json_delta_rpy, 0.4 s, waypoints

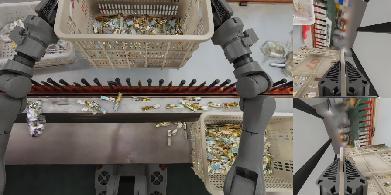R 813 -336 567, 94 33 7, -1 21 -98, 15. L 813 203 565, 94 -34 6, 1 21 98, 16. Camera 329 -97 1004, 27 -2 -96, 0 -100 2

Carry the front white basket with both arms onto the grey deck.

{"right": {"position": {"x": 17.2, "y": -7.7, "z": -69.2}, "rotation": {"roll": -0.3, "pitch": -0.4, "yaw": -0.5}, "grip": 0.00}, "left": {"position": {"x": 18.7, "y": -10.1, "z": -65.3}, "rotation": {"roll": 0.4, "pitch": -0.7, "yaw": 0.1}, "grip": 0.00}}
